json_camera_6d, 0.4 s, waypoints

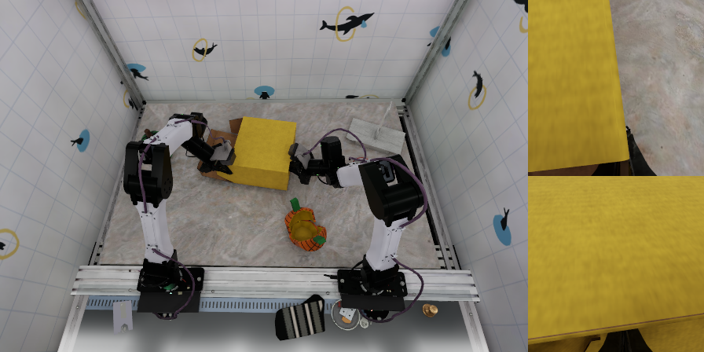R 78 -32 1022, -85 -4 53, 33 -82 47, 0. L -122 -17 1010, 66 54 52, -28 82 -50, 3. Camera 946, -3 -50 -87
{"right": {"position": [0.078, -0.032, 1.022], "rotation": [-0.416, -0.570, -0.708, 0.332, -0.821, 0.465], "gripper": 0.000}, "left": {"position": [-0.122, -0.017, 1.010], "rotation": [0.695, -0.182, -0.695, -0.285, 0.819, -0.499], "gripper": 0.003}}

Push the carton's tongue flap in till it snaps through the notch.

{"right": {"position": [0.132, -0.030, 1.009], "rotation": [-0.421, -0.595, -0.685, 0.341, -0.803, 0.489], "gripper": 0.000}, "left": {"position": [-0.129, -0.019, 1.017], "rotation": [0.721, -0.165, -0.673, -0.267, 0.830, -0.489], "gripper": 0.000}}
